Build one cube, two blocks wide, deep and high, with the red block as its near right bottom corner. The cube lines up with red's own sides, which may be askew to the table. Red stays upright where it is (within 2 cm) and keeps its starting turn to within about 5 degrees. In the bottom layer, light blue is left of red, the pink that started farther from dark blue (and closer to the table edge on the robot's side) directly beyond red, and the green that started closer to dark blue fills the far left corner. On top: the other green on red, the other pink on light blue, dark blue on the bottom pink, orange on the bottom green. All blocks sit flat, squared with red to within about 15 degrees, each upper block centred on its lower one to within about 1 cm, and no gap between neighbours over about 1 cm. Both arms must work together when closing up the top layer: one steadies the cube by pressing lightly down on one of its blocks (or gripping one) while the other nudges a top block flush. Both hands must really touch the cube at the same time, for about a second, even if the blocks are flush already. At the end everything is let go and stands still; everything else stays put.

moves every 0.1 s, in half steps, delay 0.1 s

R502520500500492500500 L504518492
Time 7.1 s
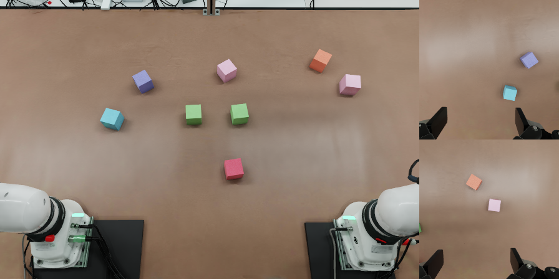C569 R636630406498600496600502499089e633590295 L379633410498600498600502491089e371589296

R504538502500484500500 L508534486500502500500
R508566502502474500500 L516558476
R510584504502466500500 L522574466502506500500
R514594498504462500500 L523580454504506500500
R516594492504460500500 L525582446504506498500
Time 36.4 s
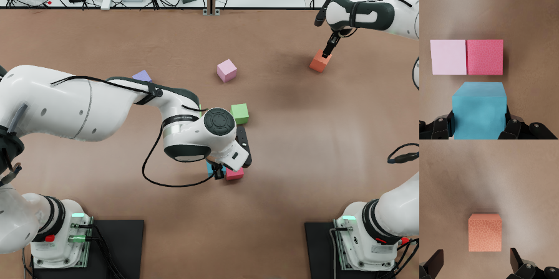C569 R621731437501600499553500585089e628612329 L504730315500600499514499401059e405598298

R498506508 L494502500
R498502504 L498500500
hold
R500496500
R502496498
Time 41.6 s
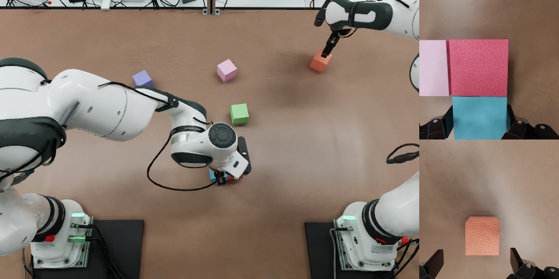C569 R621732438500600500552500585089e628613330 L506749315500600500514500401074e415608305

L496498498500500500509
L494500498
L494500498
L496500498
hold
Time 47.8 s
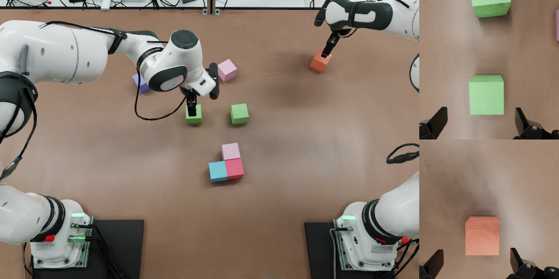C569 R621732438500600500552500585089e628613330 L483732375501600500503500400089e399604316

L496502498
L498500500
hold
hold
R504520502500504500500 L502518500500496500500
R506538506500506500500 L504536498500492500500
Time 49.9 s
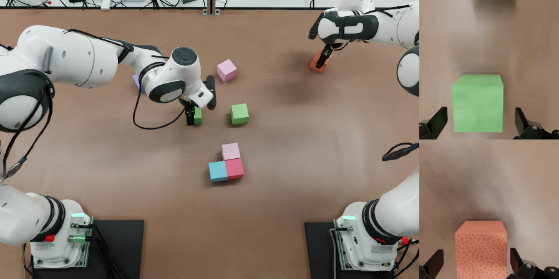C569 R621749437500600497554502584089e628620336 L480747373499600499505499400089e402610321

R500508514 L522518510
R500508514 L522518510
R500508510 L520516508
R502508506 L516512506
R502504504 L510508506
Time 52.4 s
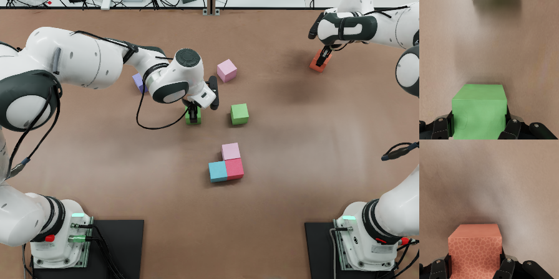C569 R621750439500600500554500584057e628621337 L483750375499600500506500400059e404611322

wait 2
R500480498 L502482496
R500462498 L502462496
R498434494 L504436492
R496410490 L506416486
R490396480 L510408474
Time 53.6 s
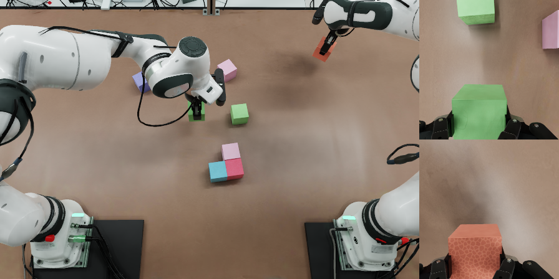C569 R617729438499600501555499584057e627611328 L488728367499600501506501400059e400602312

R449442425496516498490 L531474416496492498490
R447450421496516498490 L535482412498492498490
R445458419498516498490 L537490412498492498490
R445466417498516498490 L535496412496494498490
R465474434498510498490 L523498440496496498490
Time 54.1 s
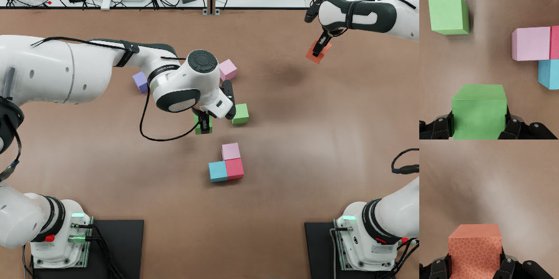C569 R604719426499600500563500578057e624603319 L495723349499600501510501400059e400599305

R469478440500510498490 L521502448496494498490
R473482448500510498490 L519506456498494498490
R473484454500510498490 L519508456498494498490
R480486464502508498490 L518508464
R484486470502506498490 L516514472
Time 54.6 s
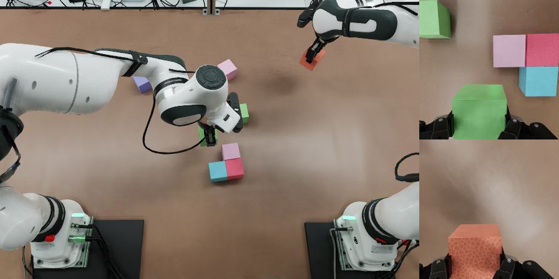C569 R598717418499600499567502574057e623599313 L498724340498600501512501401059e402598302

R488486474502506498490 L514518482498496496490
R488486476504504498490 L512522488498496496490
R490486478504504498490 L514524490498496496490
R490486478 L518524492498498494490
R490486480504504498490 L522526492500498494490
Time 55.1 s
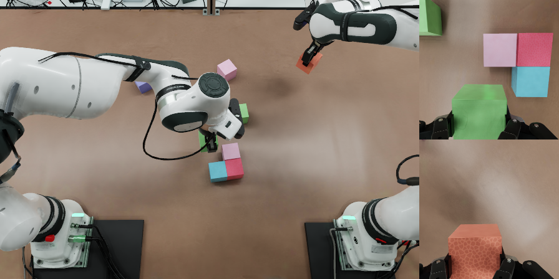C569 R594717414499600498568502573057e622598311 L498726336497600500514501401059e403598302

R496486484 L522524496500498494490
R496488486 L520526498500498494490
R498488488 L520528504
R498488490 L518526508
R500490492 L518522508
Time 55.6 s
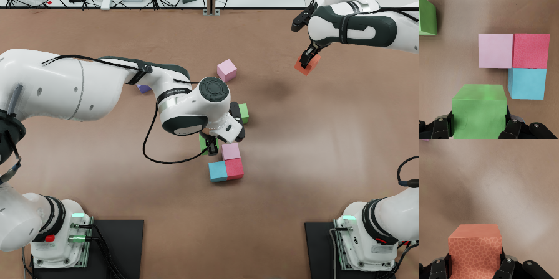C569 R592716412499600498569502572057e622597309 L499727334497600500515500401059e403599302

R502490494 L518518510
R504490496 L518516510
R504490496 L514514508
R504490496 L510510506
R504490496 L508506502
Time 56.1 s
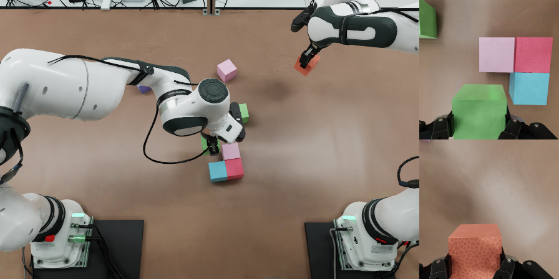C569 R592716412499600499570502572057e622597308 L500730335499600500515500401059e404600303

R506492496 L506500502
R506496498 L504496502
R506500500 L504494502
R504502502 L502496502
R502504504
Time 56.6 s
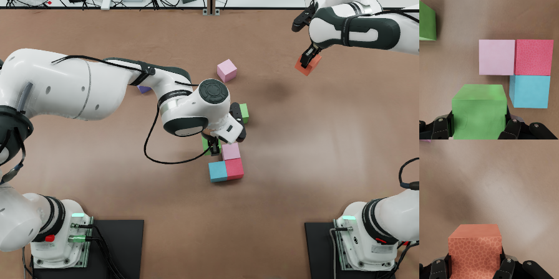C569 R592714411499600500570500572057e623596307 L501730335500600500515500401059e405600303

R502502504
R500502504
R500502504
R500502504
R500502504
R500502504
R500502504
R500502504
R500502504
R500502504
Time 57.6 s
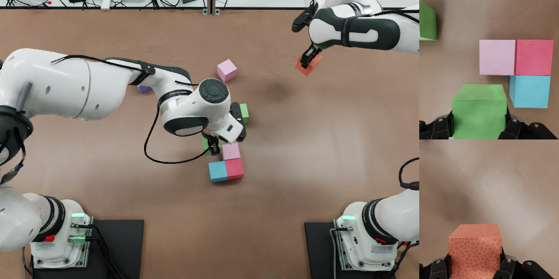C569 R592715411500600500570500572057e623596307 L501730335500600500515500401059e405600304

R500502504
R500502504 L500518500
R500502504 L500536500500502500490
R500502504 L502558498
L504570498
L508558498
L510554498
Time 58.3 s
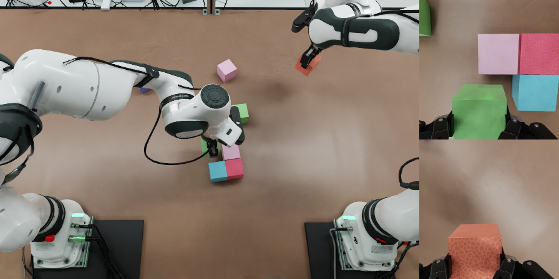C569 R592715411500600500570500572057e623596307 L500738335498600500514500401059e407603306

L512544500
L512536502
L518530500
L522524500
L522516498
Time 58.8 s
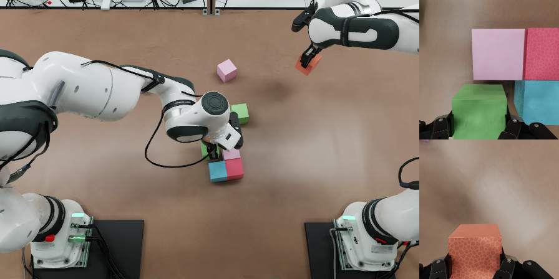C569 R592715411500600500570500572057e623596307 L500745335497600500514500401059e410606309

L522514498
L522512498
L520512500
L516512502
L514512502
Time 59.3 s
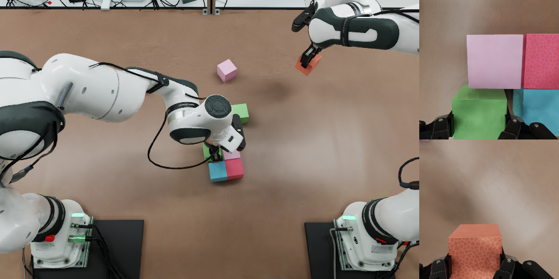C569 R592715411500600500570500572057e623596307 L502747334497600500514500401059e412608310

L512512502
L510510502
L510510502
L510506500
L512504500
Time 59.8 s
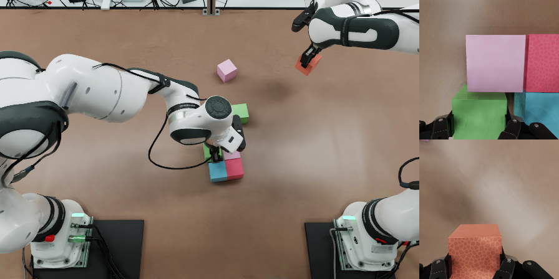C569 R592715411500600500570500572057e623596307 L502749334497600500514500401059e413609310

L512502500
L512502502
L510502502
L508502500
L504502500
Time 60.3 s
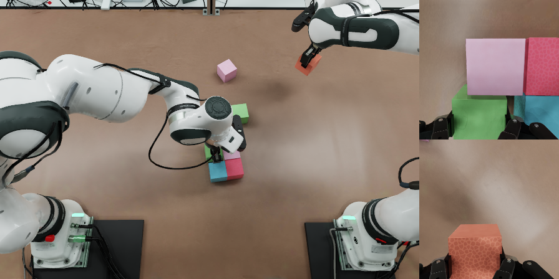C569 R592715411500600500570500572057e623596307 L503749335499600500514500401059e413610310

hold
hold
hold
hold
L498500500500500500514
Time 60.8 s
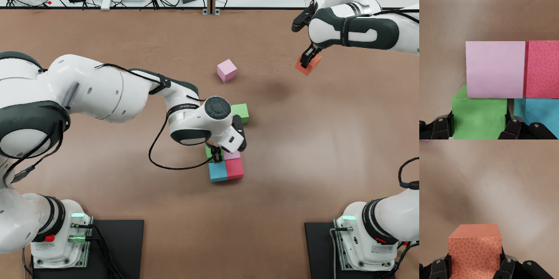C569 R592715411500600500570500572057e622596307 L504750335500600500514500401059e414610311

L498500500500500500511
L498500500500500500511
L498500498500500500505
hold
hold
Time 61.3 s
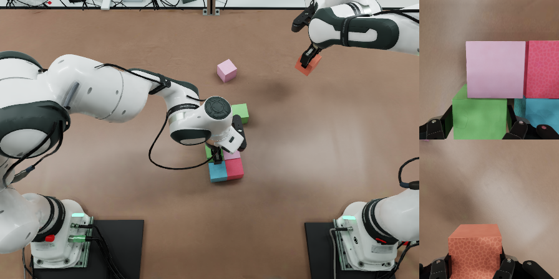C569 R592715411500600500570500572057e622596307 L504750335500600500514500401069e413610311

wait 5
L498484500
L498470500
L498458502494500500500
L496450502488500498500
L492450504472500498500
L488456506458500497500
L488468512448502495500
L494480516444502493500
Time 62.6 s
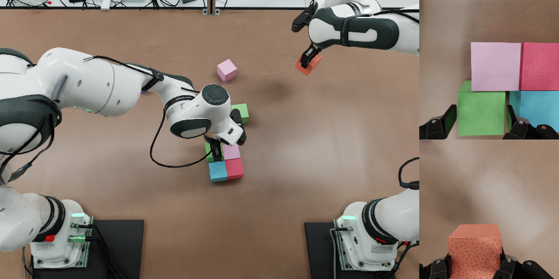C569 R592715411500600500570500572057e622596307 L502743335502599487515486402069e409609314

L504498510440502491500
L516510502438502489500
L524516490446502489500
L530514484454502489500
L532506470466502490500
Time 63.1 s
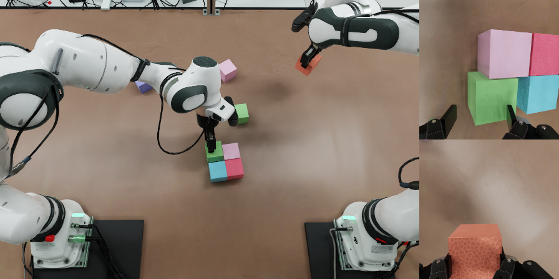C569 R592715411500600500570500572057e622596307 L499746339504591460516460410069e406615325

L531494462476504492500
L528484466484504492500
L522484466486504492500
L518484466488502494500
L514486472488502494500
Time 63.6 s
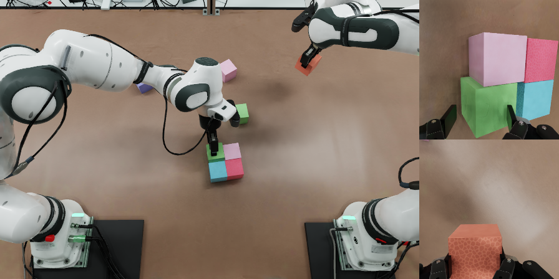C569 R592715411500600500570500572057e622596307 L502747335505589455514454412070e406619328

L512486472490500494500
L512486472490500494500
L512488472490500494500
L512486474492500494500
L512486476492500494500
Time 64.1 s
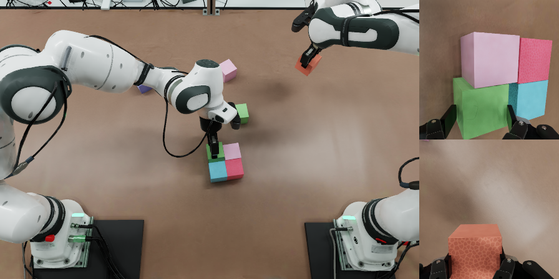C569 R592715411500600500570500572057e622596307 L502747332505588453514453413070e406619328

L514486478492500494500
L512486482492500494500
L512486484492498494500
L512486486492498494500
L512486486492498494500
L512486486494500494500
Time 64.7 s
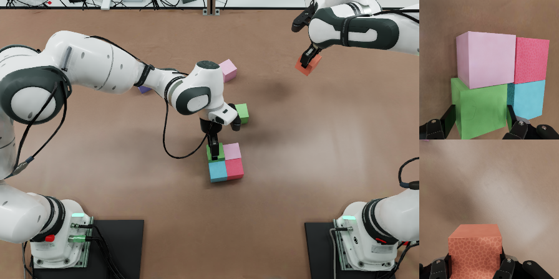C569 R592715411500600500570500572057e622596307 L502747331505588453514452413070e407619328

L510488490494500496500
L506490494
L502494498
L498496502
L498496502
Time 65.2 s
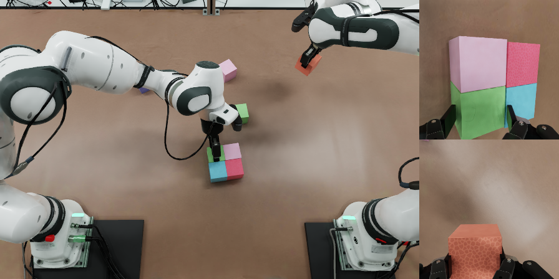C569 R592715411500600500570500572057e622596307 L504746329507587450513450415070e407619328

L498496502
L498496502
hold
hold
hold
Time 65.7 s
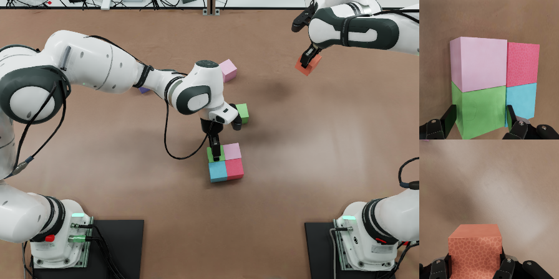C569 R592715411500600500570500572057e622596307 L504746330507586450513450415070e406619328

hold
R486498486500504500490 L496494510500502500520
R472496472500508500490 L496490522500502500520
R453494453500512500490 L496474524500500500519
R439494437500516500490 L496460524502500500505
R433494423500518500490 L490438522
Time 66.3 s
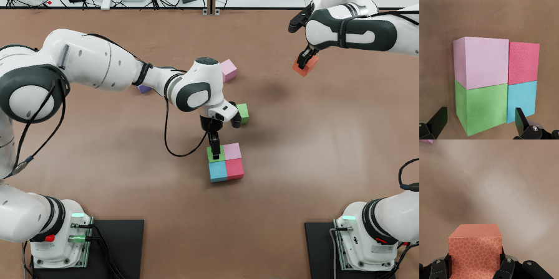C569 R588714409500600500571500570057e622596306 L503744332507586450513449415089e405619328

R433494417500518500490 L484422522
R435494415500518500490 L470416532504498502500
R437494417502518500490 L459420543508496504500
R439494419502518500490 L447436555512492506500
R439494421502518500490 L437452559514490506500
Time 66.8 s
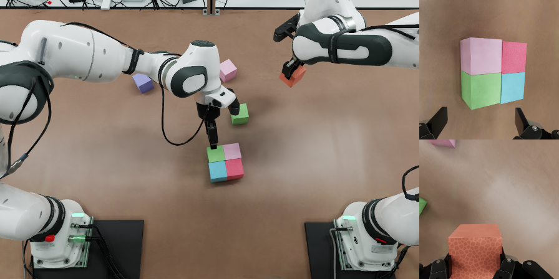C569 R574713396500600499577501564057e620593300 L500731338507587451514450414089e401613325

R439496423502518500490 L429472561514488506500
R439496425502518500490 L423484561514488506500
R439496425504520500490 L421494563514488508500
R439496425504520502490 L423498565514490506500
R439496425504520502490 L425500569516490506500
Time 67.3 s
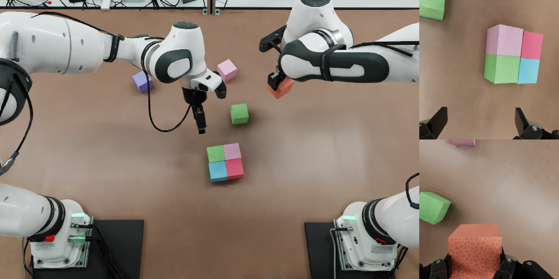C569 R560712381501600498583500556057e619591293 L488725351508590458522457412089e394606321

R439496427504518502490 L425500571518490506500
R437496427504518502490 L425502573518490506500
R437498429504518502490 L425502575520490506500
R437498429502520502490 L425504577522492508500
R437498429502520502490 L423504579522492508500
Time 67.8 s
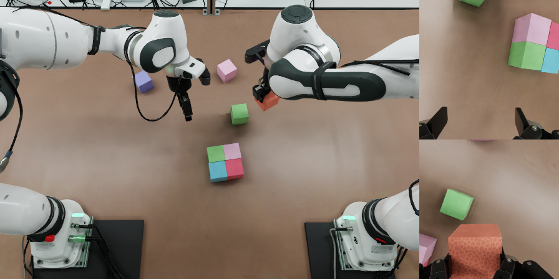C569 R548710370501600499587500549057e618590289 L477724362509592463529462412089e390603320

R437496429502520502490 L425504579522492508500
R437496427502518502490 L425504579522492508500
R437496427502518502490 L425504579522492508500
R437494427502520502490 L425502579522492508500
R437494429502520502490 L425502579520492508500
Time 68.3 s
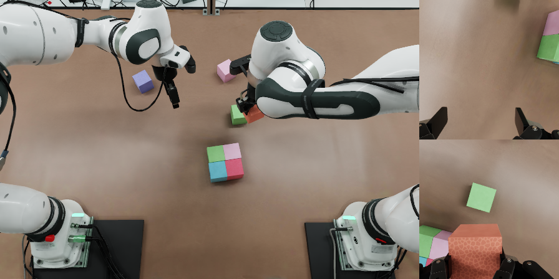C569 R534710356501600499592500540057e616590286 L463724377508596472536471411089e387602319

R437494429502520502490 L425500579520492508500
R435492431502518502490 L425500579520492508500
R433492435502518502490 L425500579522492508500
R429492437502518500490 L427500579522494508500
R429492439500518500490 L427500579520494508500
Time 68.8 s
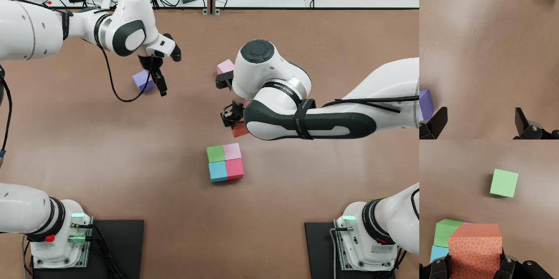C569 R523708343500600499595500532057e614590284 L452724389506598479542478412089e384601319

R427498439500518500490 L427500579520492508500
R423506441500518500490 L427498581520492508500
R425524445500520500490 L429500581520492508500
R431536451498520498490 L435502577518494508500
R446538465498516498490 L453500563514496506500
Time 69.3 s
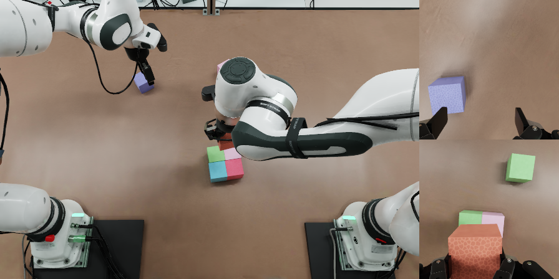C569 R511707330500600500598500522057e611591284 L437725403504599488549488414089e381601319

R458538483498512500490 L463508556514496506500
R468534494500510502490 L473516552514496506500
R474530500500510502490 L477522548514496506500
R476526502502510504490 L479526544514496506500
R474522500502508504490 L483526540512496506500
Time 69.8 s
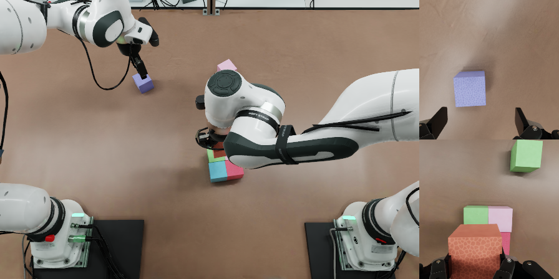C569 R509712327502600499598498517057e607592286 L431725409503600492551492414089e380602320

R474518500502506504490 L488528532512494506500
R476516498500506504490 L492528528510494506500
R476514500500506504490 L496530524512494506500
R478512500500504504490 L496530522512494506500
R478512500500504504490 L498528520510496504500
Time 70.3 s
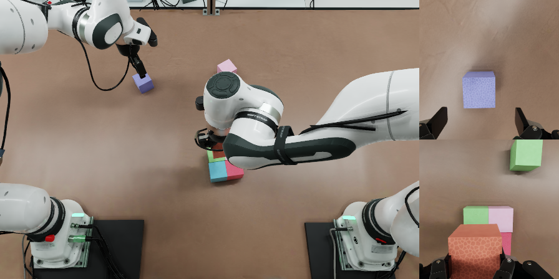C569 R508713327502600499599498516057e607593287 L429728412502600495553495415089e380603322

R478512500500504504490 L498522516510496504500
R480510500 L498518516508498504500
R486508502 L500514514508498506500
R492504502 L500512514508498506500
R498500504 L500510514508498504500
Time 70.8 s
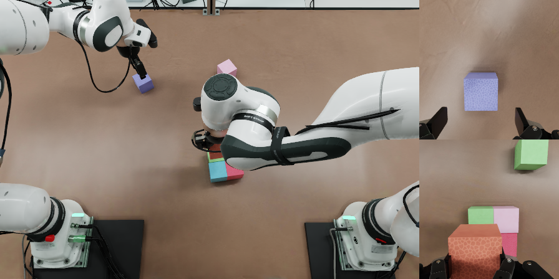C569 R505715327501600499599499514057e605593288 L429730412502600496554496416089e380603323

R502498504 L500510514508498504500
R504496502 L500510510506500504500
R504496500 L502508506
R504498498 L502504504
R504498498
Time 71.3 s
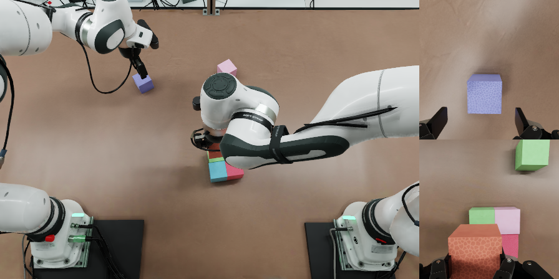C569 R505715327500600499599500514057e605594289 L429732414500600500554500416089e381604323

R504498500
R504498500
R504498500
R504498500
R504498500
R504508508 L500516498
R502520518502502500490 L498534498
R502532520 L498558496
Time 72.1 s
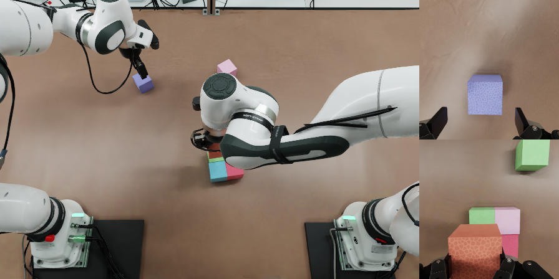C569 R505715328501600499599500514057e605594289 L429732414499600500554500416089e381604324

R500542516 L498578496
R498552508 L500580494
R498556504 L502574494
R498564502 L504560496
R498564502 L504544498
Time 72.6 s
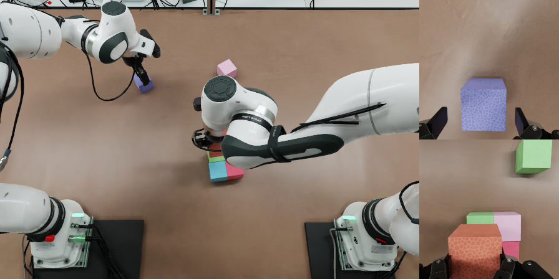C569 R505721330500600500599500514057e603595292 L429746414500600500554500416089e382609329

R500556502 L502528500
R500552502 L502514500
R498546502 L502506502
R498540500
R498534500
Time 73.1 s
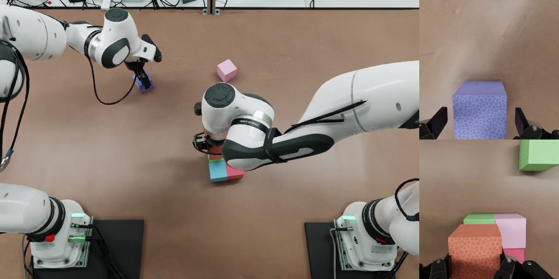C569 R505728330500600500599500514057e600598295 L429749413500600499553500415089e382611331

R500530498
R500530498
R500528498
R500526498
R500526498
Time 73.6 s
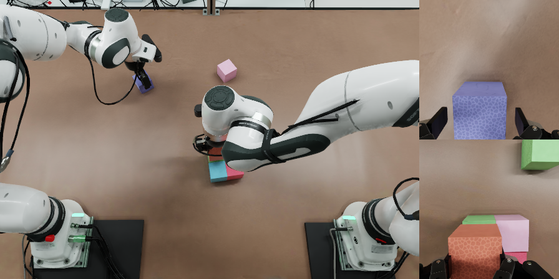C569 R505731330500600500599500514057e599599296 L429749413500600500554500416089e383611331

R500524500
R500524500
R500522500
R500520498
R500518498
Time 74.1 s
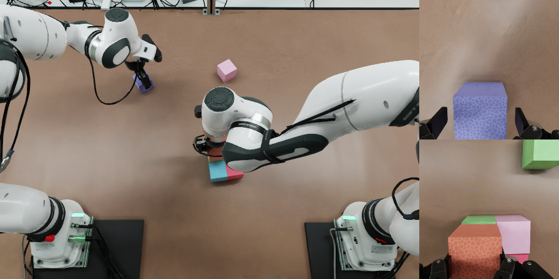C569 R505733330500600500599500514057e598599297 L429749414500600500554500416089e383611331

R500516498
R500516498
R500516500
R500514498
R500510498
